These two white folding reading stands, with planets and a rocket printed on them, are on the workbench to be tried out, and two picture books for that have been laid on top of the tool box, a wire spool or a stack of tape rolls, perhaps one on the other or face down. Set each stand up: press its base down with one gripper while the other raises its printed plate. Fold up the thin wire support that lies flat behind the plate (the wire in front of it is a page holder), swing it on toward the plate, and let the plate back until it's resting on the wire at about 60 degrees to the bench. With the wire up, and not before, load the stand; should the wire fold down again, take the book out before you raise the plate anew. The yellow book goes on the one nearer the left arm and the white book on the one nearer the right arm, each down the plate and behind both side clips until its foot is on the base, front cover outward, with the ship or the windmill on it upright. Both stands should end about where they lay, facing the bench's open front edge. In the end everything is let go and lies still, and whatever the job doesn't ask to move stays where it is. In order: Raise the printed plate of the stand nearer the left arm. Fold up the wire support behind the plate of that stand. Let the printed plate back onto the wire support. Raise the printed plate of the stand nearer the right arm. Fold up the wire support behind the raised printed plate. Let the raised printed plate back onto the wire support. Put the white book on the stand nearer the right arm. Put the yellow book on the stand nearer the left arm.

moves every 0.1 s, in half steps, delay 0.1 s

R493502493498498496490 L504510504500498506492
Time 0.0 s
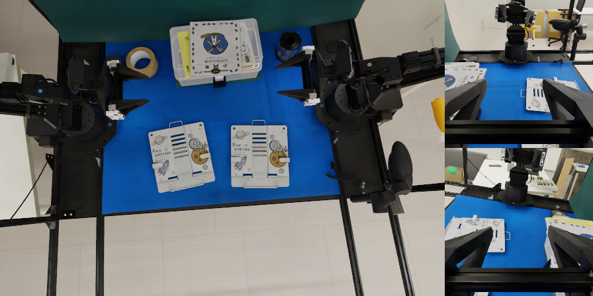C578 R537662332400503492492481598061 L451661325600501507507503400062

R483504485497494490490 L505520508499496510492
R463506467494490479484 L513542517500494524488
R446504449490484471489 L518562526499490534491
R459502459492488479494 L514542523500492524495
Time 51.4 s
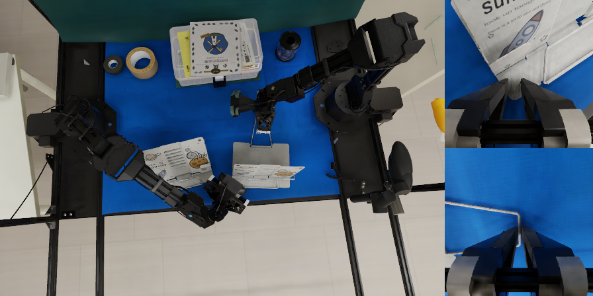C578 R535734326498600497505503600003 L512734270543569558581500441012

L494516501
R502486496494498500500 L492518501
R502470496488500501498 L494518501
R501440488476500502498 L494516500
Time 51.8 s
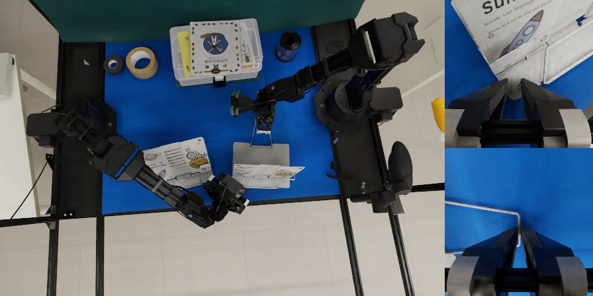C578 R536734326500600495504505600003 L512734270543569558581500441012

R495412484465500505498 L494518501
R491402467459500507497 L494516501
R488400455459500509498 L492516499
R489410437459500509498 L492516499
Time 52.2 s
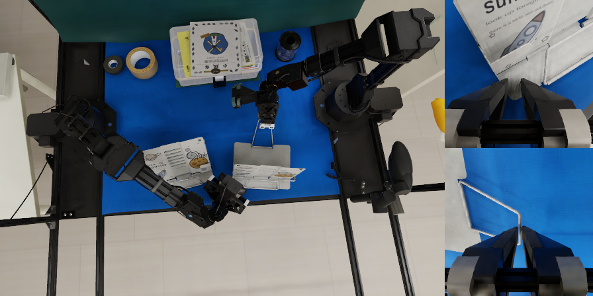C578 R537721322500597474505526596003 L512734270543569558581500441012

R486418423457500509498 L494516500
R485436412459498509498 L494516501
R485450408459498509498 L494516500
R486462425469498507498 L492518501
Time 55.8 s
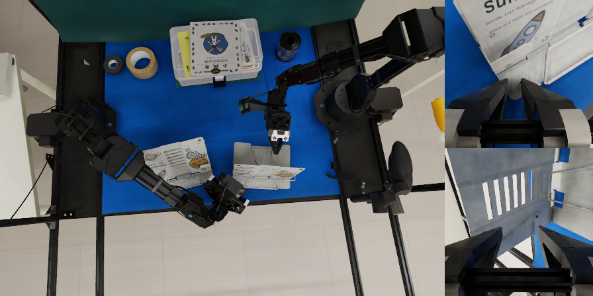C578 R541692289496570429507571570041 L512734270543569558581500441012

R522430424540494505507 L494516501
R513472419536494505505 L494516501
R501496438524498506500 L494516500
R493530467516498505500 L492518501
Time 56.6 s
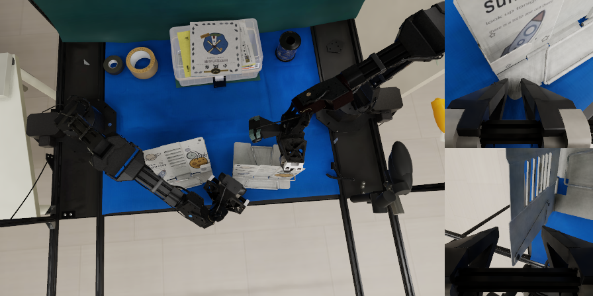C578 R546692277497587450502550587047 L512734270543569558581500441012

R494524550 L492516499
R491516555 L494516500
R495518556 L494516501
R495518558 L494516500
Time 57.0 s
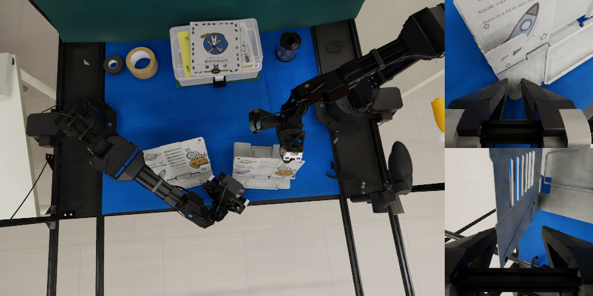C578 R546694286497586450502550586047 L512734270543569558581500441012

R496516548 L492516499
R495512538 L494516500
R494512530 L494516501
R494510524 L492516499
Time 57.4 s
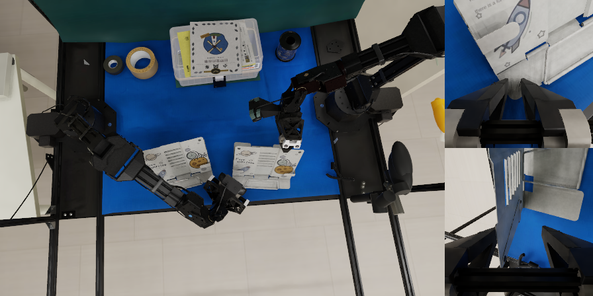C578 R546697294497586450502550586047 L512734270543569558581500441012

R494510520 L492516499
R492508519 L494516500
R493506515 L494518500
R493508515502502500500 L494516500
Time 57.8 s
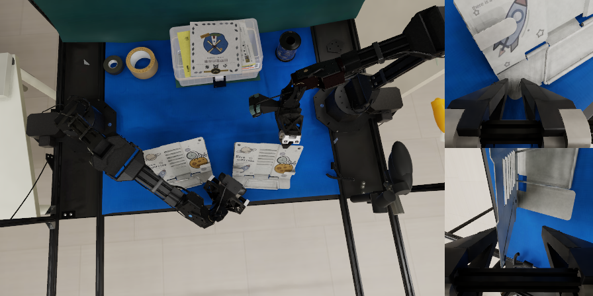C578 R547698296497586449503551586047 L512734270543569558581500441012

R493512517 L494516500
R493512515 L492516497
R493510513 L494516500
R493510511 L494516500
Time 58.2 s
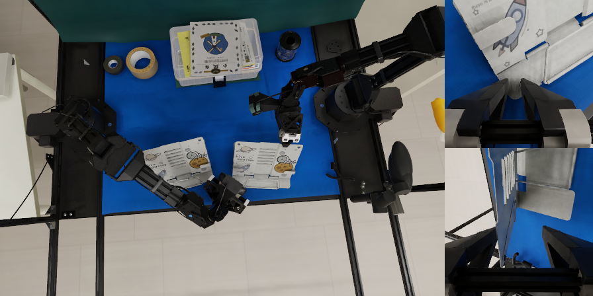C578 R547698297497586449502551586048 L512734270543569558581500441012

R493508511 L494516500
R493508511 L494516500
R493510509 L494516500
R495510510 L494516500
R495508510 L494516501
R495508508 L494516500
R496506506 L494516500
R496506504 L494516500
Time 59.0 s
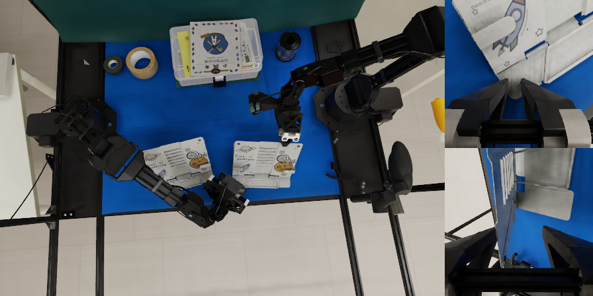C578 R546699298497586450503551586049 L512734270543569559581500441012

R496506504 L494516500
R496504504 L494516500
R496504504 L494516500
R496504504 L494516500
R498502504 L494516500
R498502504 L494516500
R498504504 L492518499
R498504504 L492516497
R498504504 L494516500
R498502504 L494518500
R498502504 L492516497
R498502502 L494516500
R498502504 L494516500
R498502504 L492516497
R498504504 L494516500
R498502502 L494516500
L494516500
R498492504 L494516500
R498482506 L494516500
R499460510502500500500 L492512499
R499440512504500500500 L492506497
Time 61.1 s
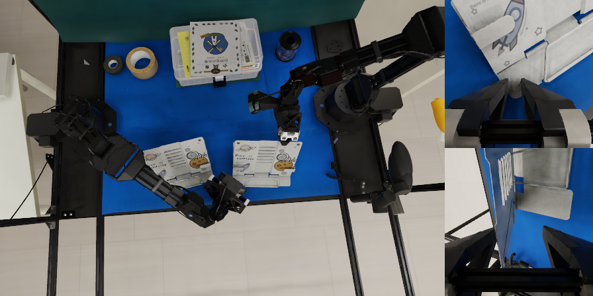C578 R546698299497587451504549587049 L512734270542569559581500441012

R496442522512500499500 L492490495
R492454529520498496500 L492478497
R485470539531498494492 L491460489
R482484547537498491492 L489442483
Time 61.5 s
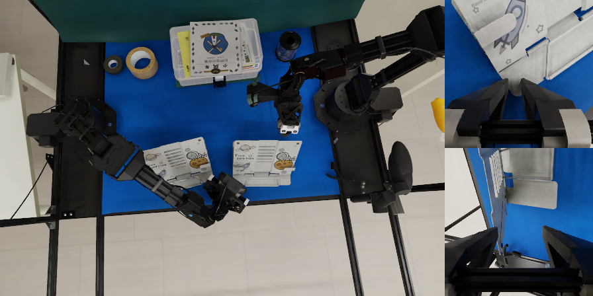C578 R545692306501592461506539592047 L511734271541570559581502442012

R478490544539498491487 L479426466496504500500
R479488538537498493491 L470414447494508498500
R484486523526498496495 L472424450494508498500
R482486523528498496492 L462436447492512499500
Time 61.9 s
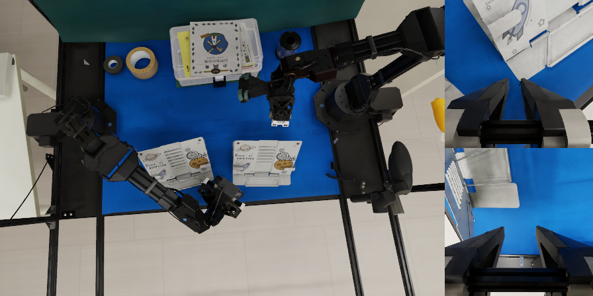C578 R542692317507599484509515598034 L506727266540572558580503441012

R475486530537498495492 L454446450492512501500
R481486516526496496495 L469454463492510499500
R479486516526496496495 L486462475494506498500
R474484526532498497500 L499468490496504496500
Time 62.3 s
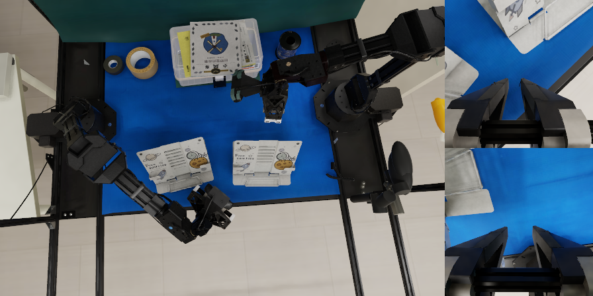C578 R539692325511599504509495600025 L499723258541574553577503436012

R467484531541500495500 L504470496
R463480531545500496500 L504468496
R461480529544500498500 L506472499
R459480529544500498500 L506470499
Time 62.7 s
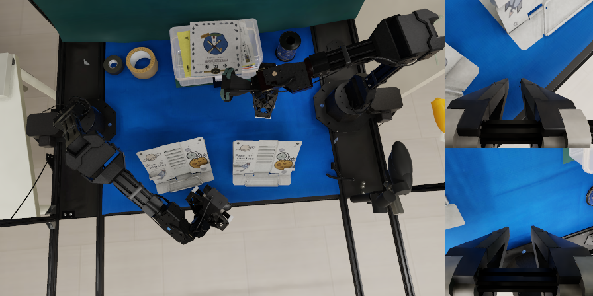C578 R533691334517593532509466594023 L499722258541574553576503436012

R460480525544500498500 L506476499
R458480519544500498500 L502486498
R457480512546500500500 L502494500
R455482510546500502500
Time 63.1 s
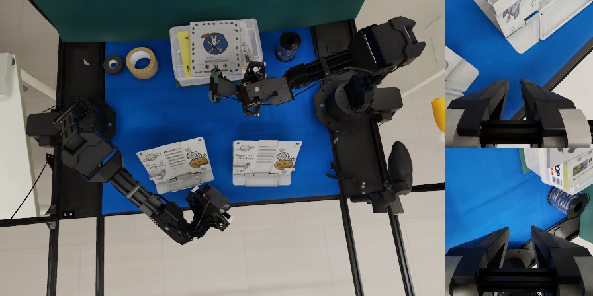C578 R526691342522580556507441581023 L499719258543574552576501435012

R455484506546498502500
R456484502546498502500
R456486498546498504500
R454488492546498504500
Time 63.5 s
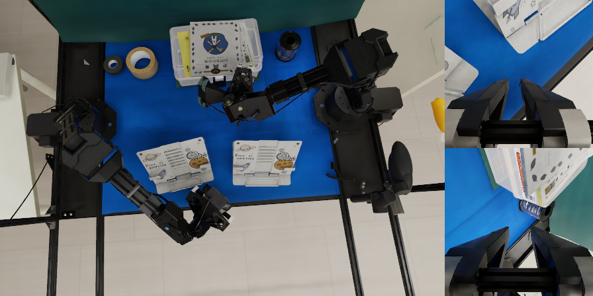C578 R519691346524563574505423563023 L499719258543574552576501435012

R457490490546498504500
R461490485542496505500
R471488482531496509500
R478488478525496510500
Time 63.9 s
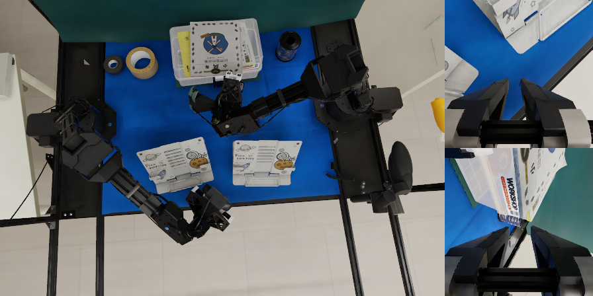C578 R512693348525538589501408539023 L499719258543574552576501435012

R482488476523496510500
R482488476519496510500
R484486475517496509500
R486484475515496509500
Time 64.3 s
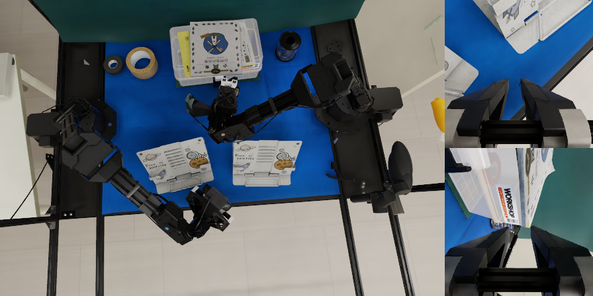C578 R509695348524528593501404529023 L499719258543574552576501435012

R488486477515496509500
R486486475515496509500
R490482473509496511500
R494480475505496510500
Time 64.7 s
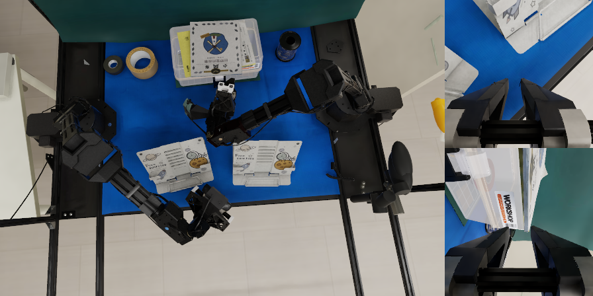C578 R507696348524519595500402520023 L499719258543574552576501435012

R498478476501498512500
R498478476501498512500
R498478476501496510500
R498478476501496510500
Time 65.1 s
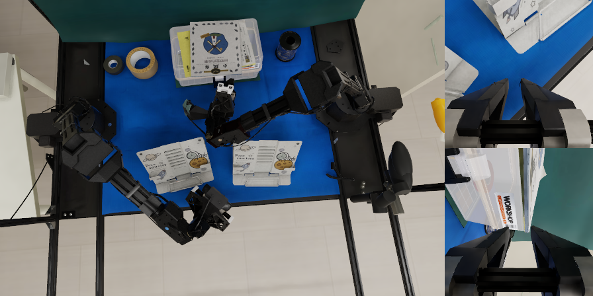C578 R507696347523519595501402519023 L499719258543574552576501435012

R500480480501498508500
R499482488499498508500
R500486496
R500488500
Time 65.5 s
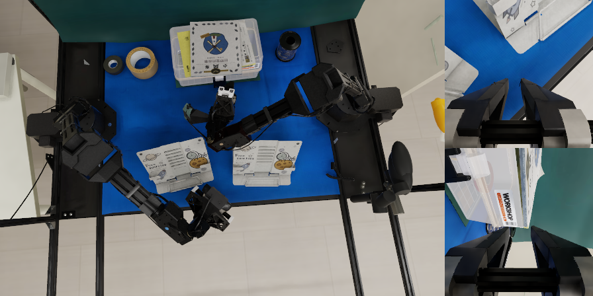C578 R507695344521519596504402519023 L499719258543574552576501435012

R500494500
hold
hold
hold
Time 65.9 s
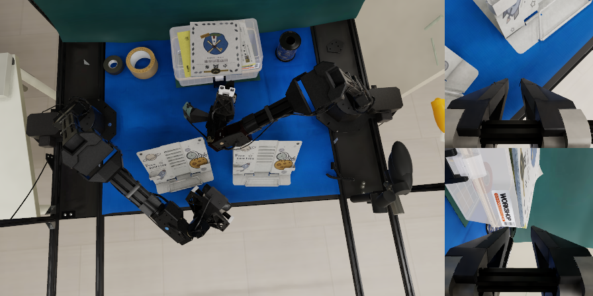C578 R506694344521520596505402519023 L499719258543574552576501435012

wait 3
R503500514
R507498531
R512500551
R514502567
R515506565
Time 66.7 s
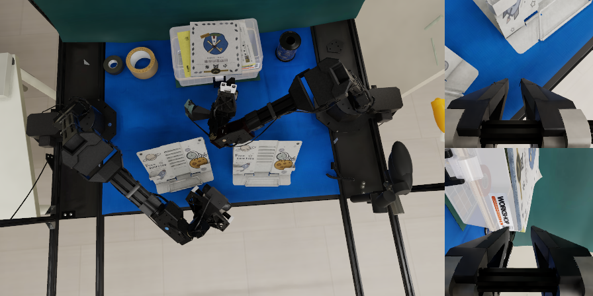C578 R508694350519520596505402519023 L499719258543574552576501435012

R512508555
R507508533
R504506518
R503504510
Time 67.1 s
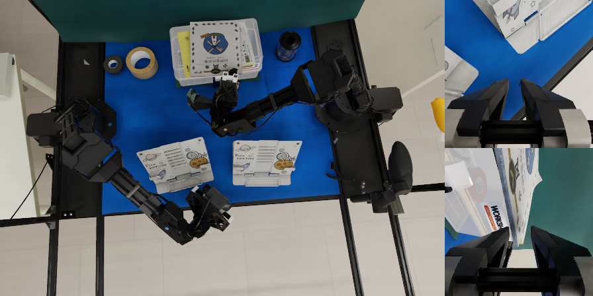C578 R509694355519520596505402519023 L499719258543574552576501435012

R503502510
R503502508500502498484
R503502508502504496484
R501500506500502498492
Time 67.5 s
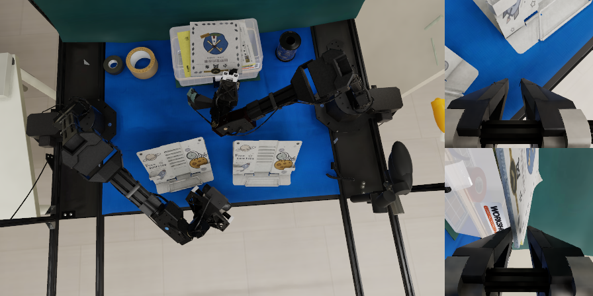C578 R509694356520520596505402519007 L499719258543574552576501435012

R501502506
hold
hold
R500502500500500498494
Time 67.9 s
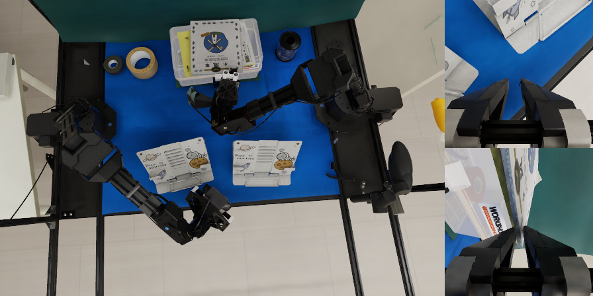C578 R509694357521520596505402519006 L499719258543574552576501435012

R500502500500500498494
R500502500500500500495
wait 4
R500492500506500499495
R500482500512500497495
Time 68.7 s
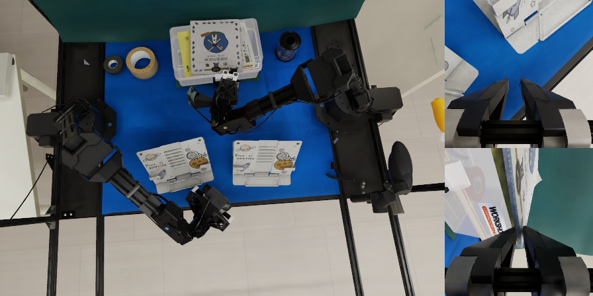C578 R509694357521519596504402519005 L499719258543574552576501435012

R500462500522502496495
R500450498531502493495
R498454496529500494496
R496464496522498496496
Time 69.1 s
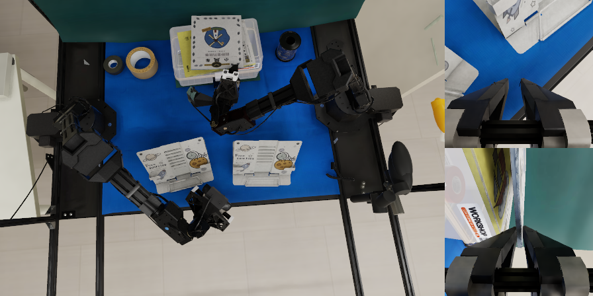C578 R510688357522507597501400506005 L499719258543574552576501435012

R495480494512498497496
R497492494506498499496
R497500494
R497500494
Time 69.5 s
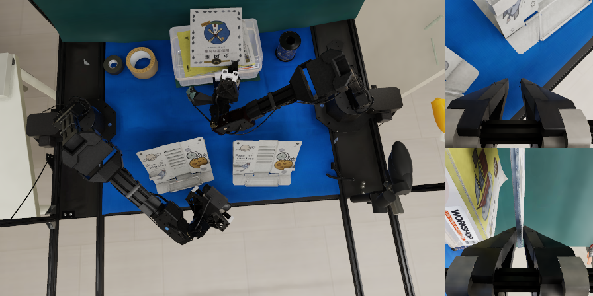C578 R510684357522500598500400500004 L499719258543574552576501435012

R497500494
R497500494
R498500496
R498500496
R498500496
R498500496
R498498496
R498498496
hold
